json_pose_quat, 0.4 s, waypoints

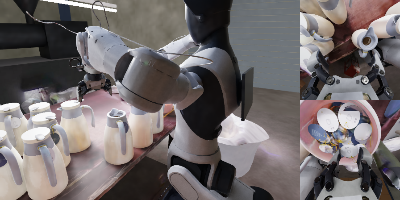R 434 -367 158, -1 0 -100, 10 -100 0, 47. L 332 350 327, 36 -21 -91, -49 -87 0, 126. Camera -258 822 596, 52 -77 -36, -83 -56 0
{"right": {"position": [0.434, -0.367, 0.158], "rotation": [0.000, 0.999, 0.050, -0.003], "gripper": 0.047}, "left": {"position": [0.332, 0.350, 0.327], "rotation": [0.055, 0.946, -0.245, 0.207], "gripper": 0.126}}

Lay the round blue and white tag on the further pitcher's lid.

{"right": {"position": [0.386, -0.244, 0.235], "rotation": [-0.001, 0.995, 0.099, 0.000], "gripper": 0.042}, "left": {"position": [0.331, 0.351, 0.327], "rotation": [0.055, 0.946, -0.245, 0.206]}}
